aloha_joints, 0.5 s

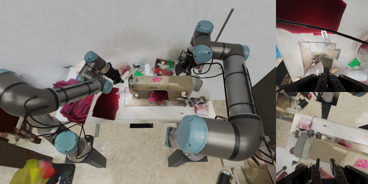R joints 79 -104 103 -90 -90 -26, 410 -319 321, 0 0 -100, -25 97 0, 30. L joints 56 -85 124 -149 -115 49, 441 101 158, 2 -53 -85, 100 4 0, 0. Camera -200 -9 1072, 52 0 -86, -1 -100 0
[0.982, -1.488, 2.162, -2.599, -2.015, 0.862, 0.00, 1.375, -1.810, 1.804, -1.566, -1.568, -0.453, 0.34]

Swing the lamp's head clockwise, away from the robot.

[1.039, -1.384, 2.029, -2.527, -2.044, 0.957, 0.00, 1.375, -1.810, 1.804, -1.566, -1.568, -0.453, 0.34]
